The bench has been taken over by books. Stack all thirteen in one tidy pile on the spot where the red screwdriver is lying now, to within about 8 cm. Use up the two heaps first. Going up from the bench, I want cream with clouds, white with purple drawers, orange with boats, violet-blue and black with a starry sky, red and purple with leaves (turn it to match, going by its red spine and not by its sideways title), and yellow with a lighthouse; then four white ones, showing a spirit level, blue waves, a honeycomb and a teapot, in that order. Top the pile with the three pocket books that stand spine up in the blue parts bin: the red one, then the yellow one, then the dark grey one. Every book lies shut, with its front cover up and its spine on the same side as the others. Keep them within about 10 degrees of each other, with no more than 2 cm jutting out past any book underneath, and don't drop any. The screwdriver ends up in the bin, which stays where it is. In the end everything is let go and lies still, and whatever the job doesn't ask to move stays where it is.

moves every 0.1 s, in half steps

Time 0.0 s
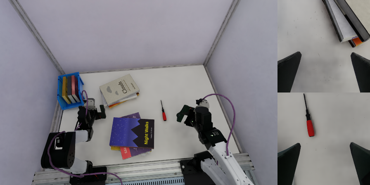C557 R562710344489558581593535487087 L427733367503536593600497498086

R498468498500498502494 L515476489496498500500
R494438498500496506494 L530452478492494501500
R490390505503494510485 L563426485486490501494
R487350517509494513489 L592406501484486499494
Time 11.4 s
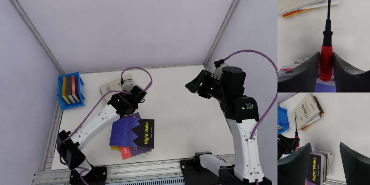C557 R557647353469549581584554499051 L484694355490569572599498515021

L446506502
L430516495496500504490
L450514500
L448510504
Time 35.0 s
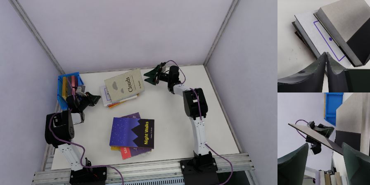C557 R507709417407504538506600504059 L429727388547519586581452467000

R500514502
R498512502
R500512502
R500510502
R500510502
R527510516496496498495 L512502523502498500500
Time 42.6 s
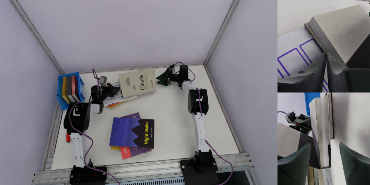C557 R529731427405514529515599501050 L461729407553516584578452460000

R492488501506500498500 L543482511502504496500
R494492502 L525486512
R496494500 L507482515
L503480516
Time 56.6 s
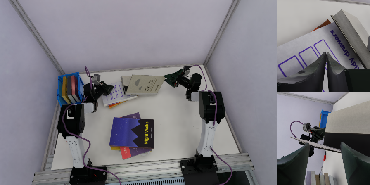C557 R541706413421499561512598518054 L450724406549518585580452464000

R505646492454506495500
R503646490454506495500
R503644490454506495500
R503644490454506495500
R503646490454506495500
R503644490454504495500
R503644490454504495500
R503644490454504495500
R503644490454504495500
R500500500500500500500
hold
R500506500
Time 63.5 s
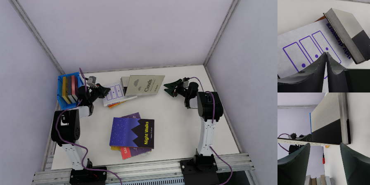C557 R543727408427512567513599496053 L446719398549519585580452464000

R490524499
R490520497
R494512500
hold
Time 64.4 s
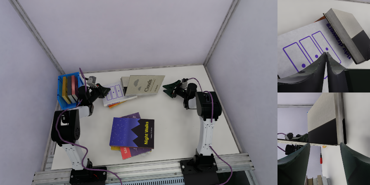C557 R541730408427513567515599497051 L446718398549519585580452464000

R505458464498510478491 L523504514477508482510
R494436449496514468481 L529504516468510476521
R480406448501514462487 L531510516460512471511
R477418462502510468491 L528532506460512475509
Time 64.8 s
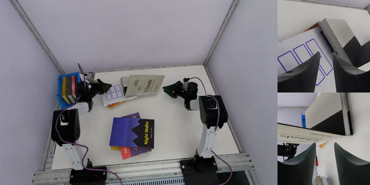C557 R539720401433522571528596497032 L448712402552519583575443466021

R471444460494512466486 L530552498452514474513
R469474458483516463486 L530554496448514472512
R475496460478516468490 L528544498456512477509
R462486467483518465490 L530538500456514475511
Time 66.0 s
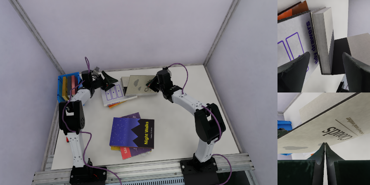C557 R510706400460553575568572486000 L457717409571535561546411499056

R506528553489510489500 L535538485463512483500
R500520554494506494500 L524534480473510490500
R498514556496506496500 L517528483480508493500
R496520556498506496500 L515526487484508495500
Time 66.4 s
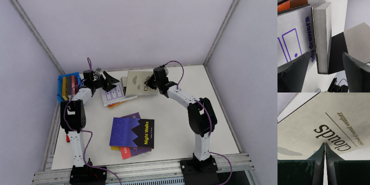C557 R508711408463556574570569483000 L459718408573537557542410505056

R494524554498506498500 L515528487484508495500
R493532548 L515526489486506495500
R491534543 L511520491490504497500
R489536539 L506508494
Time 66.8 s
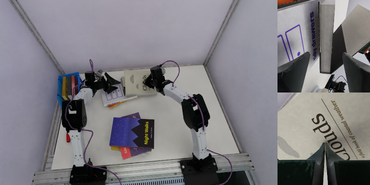C557 R505719414464558573571567481000 L461721406575540553541409510056

R489530537
R494514532504504502500 L498496502
R494504528506504502500 L498494502
R492498524506504504500 L498496502
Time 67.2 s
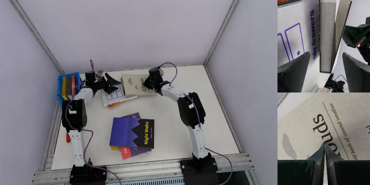C557 R504726417465560572572566480000 L461722406576540552540409511056

R492496522508504505500 L498496504
R491496519506504504500 L498496504
R493494516506504502500 L498496502
R491494511504504502500 L498496502
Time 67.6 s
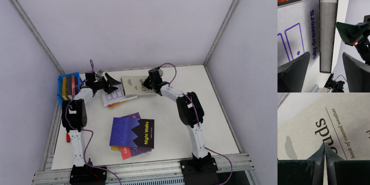C557 R504728418465559573572567480000 L461722406576540552540409511056

R491496509 L498496502
R489502509 L498496502
R487504507 L498496502
R490506505 L498496502
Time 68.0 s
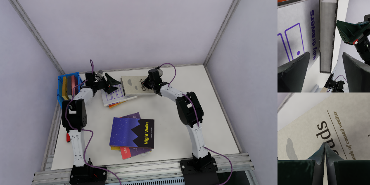C557 R503728420465557575571568482000 L461722406576540552540409511056

R492506501 L498496502
R492506497 L500496502
R492506497 L498496502
R492506497
R492506497
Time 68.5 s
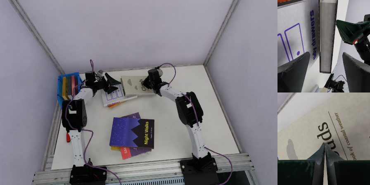C557 R503728420466556575571568482000 L461722406576540552540409510056

R494506496
R496506496
R496508494
R498506494
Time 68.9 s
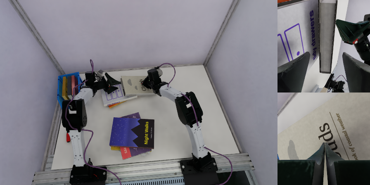C557 R502728421466556576570568481000 L461721406576539552540409510056

R498508494
R498508494
R500508494
R500508494
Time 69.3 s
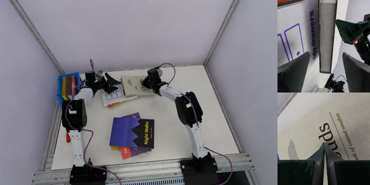C557 R502728421466556576570569481000 L461721406576539552540409510056

R500508494
R528496496498494502514 L512502503502502498500
R556486500500488506510 L524506506
R558486500498488506509 L524506506
R582488502498486504513 L532512504
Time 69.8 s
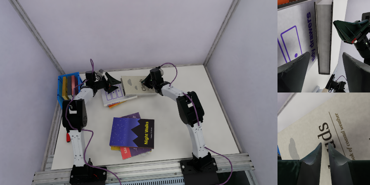C557 R505728421460556573568571483012 L462720407576538553540409507056

R595478513502486502513 L536516507
R601466517506482504511 L535522509
R581464514506486502500 L527522508494498498500
R577446518512484507514 L525526510494498498500
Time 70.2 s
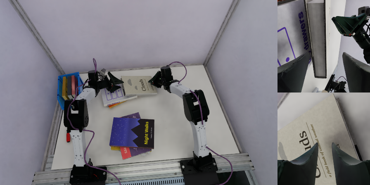C557 R519731423457559568568571481025 L466720407577537552540409506056

R573434521515482509514 L525530512492498497500
R578424526517476511510 L529536512492498497500
R562424525519482509500 L527536510492498499500
R572416533523482510511 L529538508492498499500
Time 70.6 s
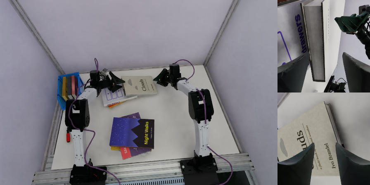C557 R529729425450558565566574485038 L469720408577536553540408505056

R574422531521480510511 L531536510492498499500
R580422530521476510509 L535538511492498499500
R562434527520480507500 L531536510492500499500
R571448521518482507507 L526534506492500499500
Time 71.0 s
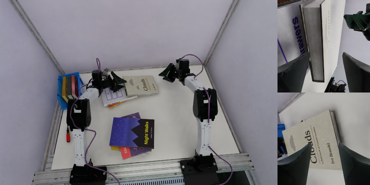C557 R539721429443552564563578493048 L471721409577536553540408506056

R577458516514482507507 L520532503492500499500
R587454520515478509505 L514532503492498499500
R567454517516482507500 L514532503492498499500
R575452515516484507500 L514530503492498497479
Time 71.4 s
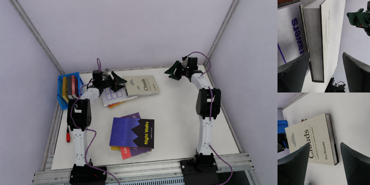C557 R550719431437549560560580497054 L472722409576536553539408506054

R579454512514486505500 L512528501492500495479
R587452516516484507500 L510520499494500496484
R569458511516486505500 L508504499
R546468501512490503500 L504492498502502496479
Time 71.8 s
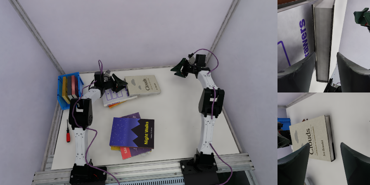C557 R560716434433546559557582501054 L473725410577537553538408510033

R524474496510492501500 L500490498502502494479
R512472499512494501500 L500488496503502492471
R506468502514494499500 L498490494503502490484
R508468505516494499500 L499494492503504492492
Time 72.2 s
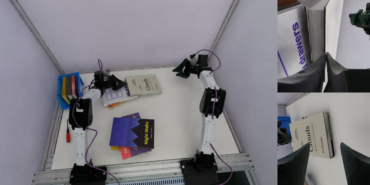C557 R561717433432546557556583500054 L474723411577533554536407507000

R508470507514496499500 L497504488
R510472507514498499500 L499488484496504494500
R509474509512500499500 L503472482497504490500
R510480507508502499500 L505458480497504488500
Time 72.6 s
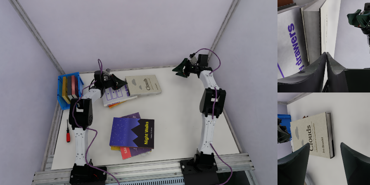C557 R561715433431544557556582505054 L474721411578532554533406507000

R506482504 L507448480501504488500
R504484502 L506442478501504488500
R504486502 L501446480503504492500
R504488500 L499440480505504492500
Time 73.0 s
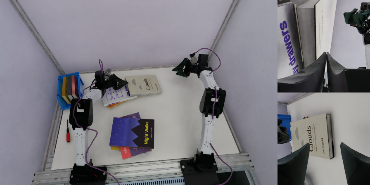C557 R561715434431543558557582506054 L476720411579530554529405509000

R502488500 L497436482507504492500
R502488500 L497434482507504492500
R500490500 L497436482507504492500
R500492500 L499438480506504494500
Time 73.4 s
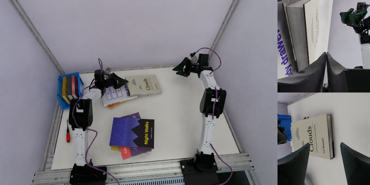C557 R561714434431543558557582507054 L477716411580528554527404509000

R500496500 L499440480506504494500
L497444480506504494500
L495450482506504496500
R500504500 L493456481506504496500
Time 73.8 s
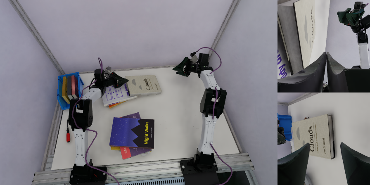C557 R561713434431543559557582507054 L477713411580526554526404508000

R500504500 L493462481506504496500
R500504500 L493462481506504498500
R502504500 L493464481506504498500
R502504500 L493464485506502498500
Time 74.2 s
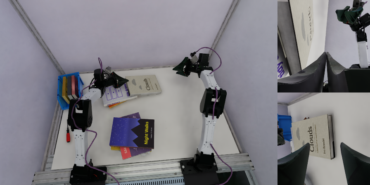C557 R561713434431543559557582507054 L477711409581525553525403507000

L493474491
L492490497
L494508502
L496516502
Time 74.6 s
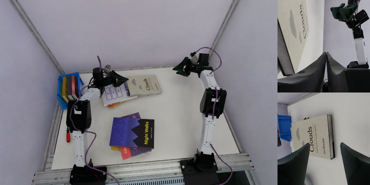C557 R561713434431543559557582507054 L478707408582523553524403504000

L498516502
L498512504
L498510504
L498510504
L498510504
L498510504
L498510504
L498510504
R475516488500490502506 L482514499498500502515
R451532478502482502506 L466518496498500502515
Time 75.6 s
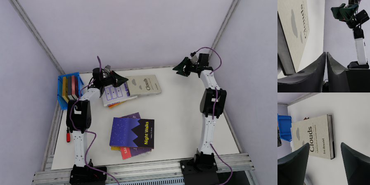C557 R561713434431543559557582507057 L477707408581523553525403504007

R432546471504472502516 L458528493498502504528
R413558462506462502513 L461536489496504504516
R412546466510460501509 L475534488496506504511
R408556469512458503511 L487544485494508504516
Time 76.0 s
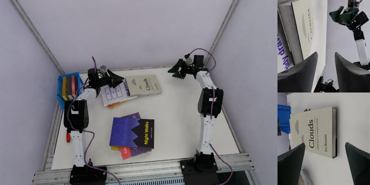C557 R552716430425542551556582515072 L469709409580523555526404502031

R412572472508458503510 L491556485490508505515
R418582474506460504508 L493562487490506505510
R422586476506462504505 L499564488488506505514
R428574475504466506500 L501558492490506505514
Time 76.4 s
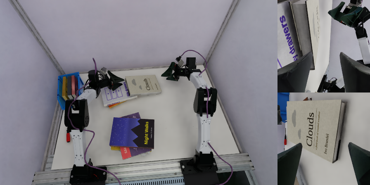C557 R541723427417540540552581526083 L468715408581526553529404503052

R437558479506470506500 L504554494492506503510
R447546484506472506500 L506546494492506503500
R457542485506476504500 L506534496494506502500
R463546483502480504500 L512522499496506502505
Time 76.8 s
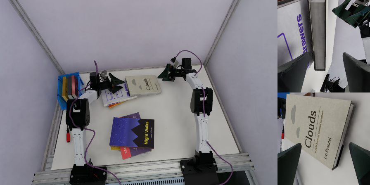C557 R535726427414537534548580534084 L468722408580529552531405506058

R465550479498482504500 L516514501498506502505
R467552480498482506500 L520510503
R467552480498482506500 L520506505
R467552480498482506500 L524506506
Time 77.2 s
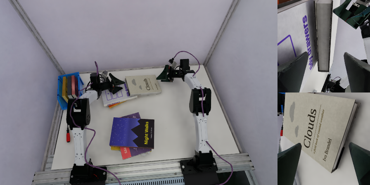C557 R532728426412537531547580537084 L468724408580530551531405506061

R469548482498482504500 L526506506
R473542484498484504500 L526504506
R477540482496488504500 L522500506
R481540481494490504500 L518496505
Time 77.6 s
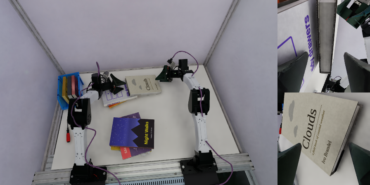C557 R531729426411536529545580540084 L470726408581531550532405507061

R483540481494490504500 L514492507
R483540481494490504500 L514492507
R483540481494490504500 L514494505
R485538483494492504500 L510500503
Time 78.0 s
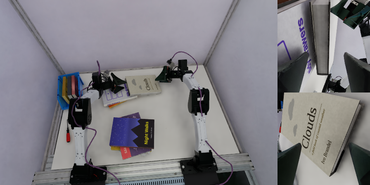C557 R530730425410535527544580540084 L471724409582529550532405504061

R489532485494494502500 L504506500
R495518492 L498506500
R500506496 L496504500
hold
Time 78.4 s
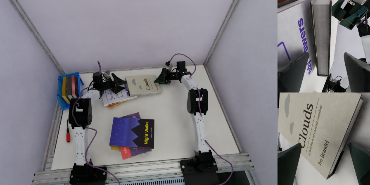C557 R528733424410535524542581540084 L472725409582530550532405505061

hold
hold
hold
L510504503
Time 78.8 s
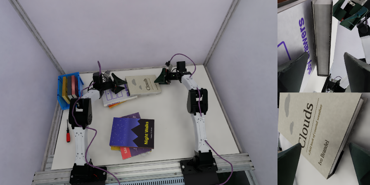C557 R528733424410535524542581540084 L472725409581530550532405506061

L520508507
L533508510
L545506511
L553498512
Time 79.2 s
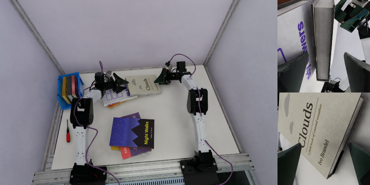C557 R528734424410535524542582539084 L476726410581531550532405507061

L551496512
L537496511
L529494512
L523490512
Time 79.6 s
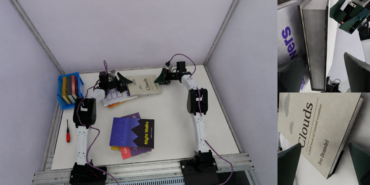C557 R528734423410535524542582539084 L481726411581531549532405507061

L523490512
L520492507
L518492503
L514490503
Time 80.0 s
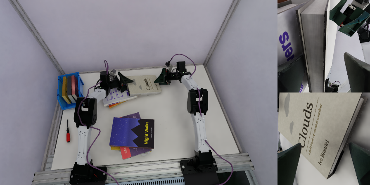C557 R528734423410535524542582539084 L483726412581532550532406508062

L514494501504502498483
L512498501504502498483
L510500501504502498470
L510494499508504499481
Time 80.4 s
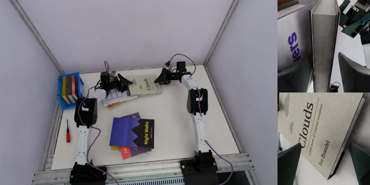C557 R528734423410535524542582539084 L482729412580534550533406511036

L508492499508504499460
L508486499510504497470
L508486499510504497471
L508486499510504497471
L508486499510504497490
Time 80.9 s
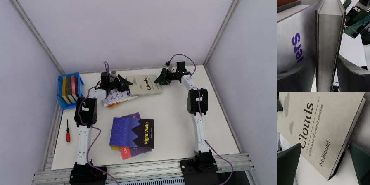C557 R528734423410535524542582539084 L482729412580533550533406511030

L508486499510504497490
L506488496508504499490
L506492496506504498490
L506492496504504498490
